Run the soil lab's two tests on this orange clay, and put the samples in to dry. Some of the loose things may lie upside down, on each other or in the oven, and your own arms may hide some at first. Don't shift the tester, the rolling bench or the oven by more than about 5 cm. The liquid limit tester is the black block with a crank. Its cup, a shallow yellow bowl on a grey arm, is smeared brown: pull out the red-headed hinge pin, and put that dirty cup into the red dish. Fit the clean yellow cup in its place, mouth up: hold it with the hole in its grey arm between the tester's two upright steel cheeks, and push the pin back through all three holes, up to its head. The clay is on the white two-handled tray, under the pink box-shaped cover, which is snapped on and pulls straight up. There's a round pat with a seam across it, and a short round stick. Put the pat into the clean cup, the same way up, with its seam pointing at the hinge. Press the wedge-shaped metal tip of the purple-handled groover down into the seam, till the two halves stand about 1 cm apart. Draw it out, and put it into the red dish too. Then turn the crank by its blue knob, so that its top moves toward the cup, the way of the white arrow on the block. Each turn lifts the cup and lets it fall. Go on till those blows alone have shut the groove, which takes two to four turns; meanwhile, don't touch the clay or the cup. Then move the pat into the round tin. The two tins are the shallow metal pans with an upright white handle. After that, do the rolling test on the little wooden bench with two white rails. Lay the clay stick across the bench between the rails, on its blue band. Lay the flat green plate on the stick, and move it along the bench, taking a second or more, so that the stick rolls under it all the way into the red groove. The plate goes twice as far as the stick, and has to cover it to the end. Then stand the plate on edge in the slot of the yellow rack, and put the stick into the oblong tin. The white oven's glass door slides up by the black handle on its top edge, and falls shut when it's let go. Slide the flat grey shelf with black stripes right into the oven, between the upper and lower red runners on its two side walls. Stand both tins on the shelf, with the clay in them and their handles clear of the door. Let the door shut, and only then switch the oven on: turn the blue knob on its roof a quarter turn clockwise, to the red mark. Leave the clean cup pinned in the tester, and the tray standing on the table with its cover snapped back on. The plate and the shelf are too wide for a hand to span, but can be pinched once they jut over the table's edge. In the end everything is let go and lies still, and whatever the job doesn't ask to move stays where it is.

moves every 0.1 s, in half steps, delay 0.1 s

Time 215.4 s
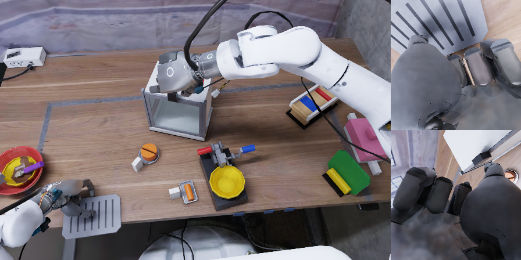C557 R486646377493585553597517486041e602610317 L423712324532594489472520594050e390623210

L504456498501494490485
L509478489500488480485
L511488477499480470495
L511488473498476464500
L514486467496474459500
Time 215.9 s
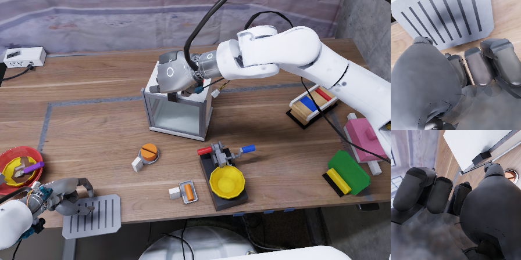C557 R486646377493585553597517486041e602610317 L426704321547588492467526591034e393625204

L514486465497472457500
L514486465499470456500
L512488463497470455500
L512488461497470455500
L512488461497470457500e568520445
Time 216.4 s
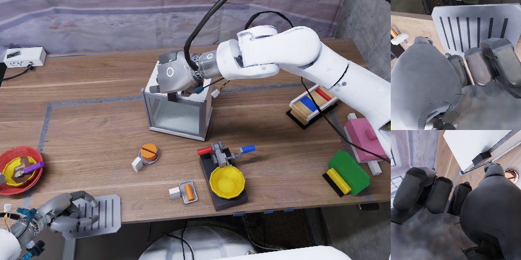C557 R486646377493585553597517486041e602610317 L432700312580559507460544580034e407630189

L511490455497468457500e575514442
L511490453497466457500
L508496441496464459500
L505498432496462459500
L496510411492458467500
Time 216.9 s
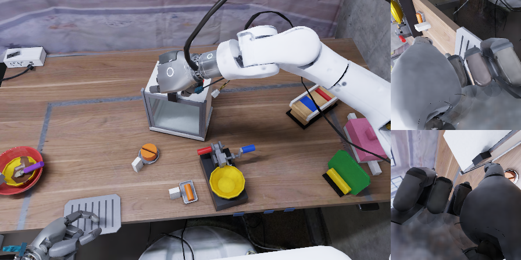C557 R486646377493585553597517486041e602610317 L435697302591530528459560569034e422631177

L487518394489454473500
L478528409483456474500
L469536434479458472500
L463538470475462469500
L461538488474466465500
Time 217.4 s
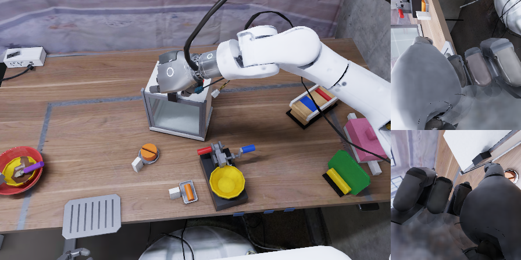C557 R486646377493585553597517486041e602610317 L431702283581513557457578545034e440623166

L459534508476472465500
L458532520478472465500e493542523
L457534527478474465500e491550531
L456532533478474463500
L456528535479474468500
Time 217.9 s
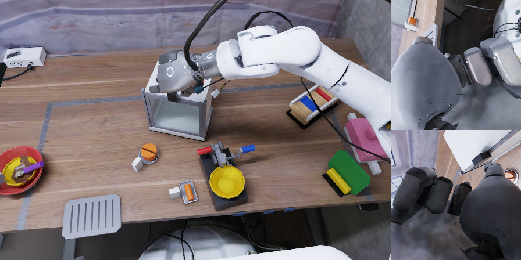C557 R486646377493585553597517486041e602610317 L422712285566502575479597515034e440630169

L458526534481476470500
L474518537486482476500
L485514543490488485500
L493504531497494494500
L494498515
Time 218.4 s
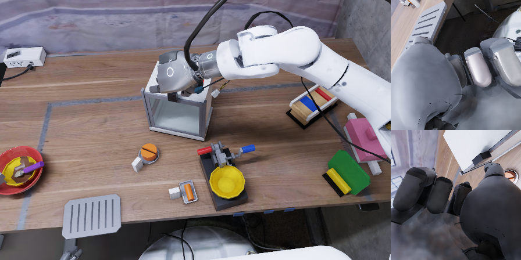C557 R486646377493585553597517486041e602610317 L417718292554500584500600500034e438641178

L496498504
L496500500
L496498500
L496498500
L496498502
L496498502
L496498500
L496498500
L496498500
L496498500
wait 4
R497514510 L507500513
R496530518 L515500526
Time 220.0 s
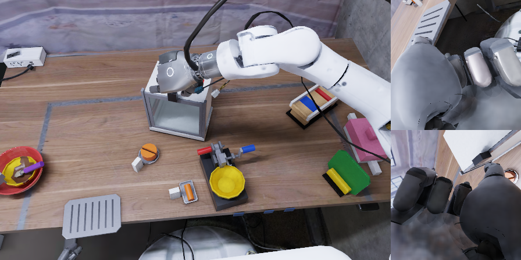C557 R486646378493585553597517486042e601610318 L417718293553500585500600500034e438642179

R497548524 L526498539
R495556526 L529496545
R495554526 L529496543
R495550524 L526496541
R498540520 L522496535
